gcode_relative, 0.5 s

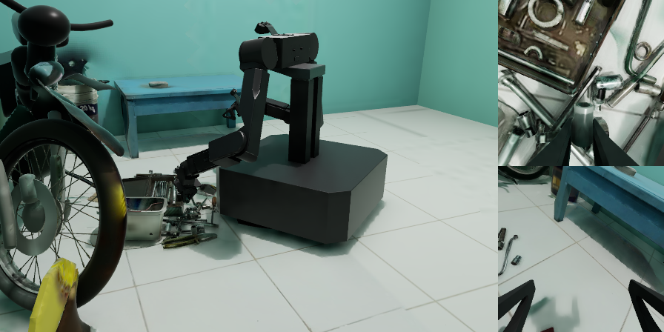R 558 -238 336, 93 -1 -36, 10 -95 29, 99. L 382 355 86, 29 -16 -94, -43 -90 2, 20. Base. Camera -771 1704 879, 49 -80 -34, -85 -53 0

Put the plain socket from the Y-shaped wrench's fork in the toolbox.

T2 G91 G1 X51.4 Y-24.7 Z0.3 A0.1 B-1.2 C-13.6 S0.0
